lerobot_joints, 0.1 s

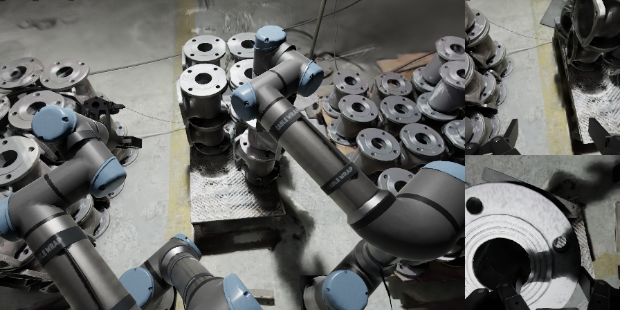R joints -50 -96 -75 -99 90 -223, 493 -72 392, 0 0 -100, -99 13 0, 73. L joints -45 -52 -111 -86 70 41, 370 356 423, 48 0 -88, -1 -100 -1, 88. Camera -99 9 1069, 56 2 -83, 1 -100 -1
{"right_j1.pos": -50.5, "right_j2.pos": -95.6, "right_j3.pos": -74.8, "right_j4.pos": -99.3, "right_j5.pos": 89.9, "right_j6.pos": -223.1, "right_grip.pos": 83, "left_j1.pos": -45.4, "left_j2.pos": -52.2, "left_j3.pos": -110.9, "left_j4.pos": -85.8, "left_j5.pos": 70.4, "left_j6.pos": 41.3, "left_grip.pos": 100}

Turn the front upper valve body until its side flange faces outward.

{"right_j1.pos": -51.5, "right_j2.pos": -94.0, "right_j3.pos": -76.6, "right_j4.pos": -99.1, "right_j5.pos": 90.0, "right_j6.pos": -240.0, "right_grip.pos": 82, "left_j1.pos": -45.4, "left_j2.pos": -52.2, "left_j3.pos": -110.9, "left_j4.pos": -85.8, "left_j5.pos": 70.4, "left_j6.pos": 41.3, "left_grip.pos": 100}
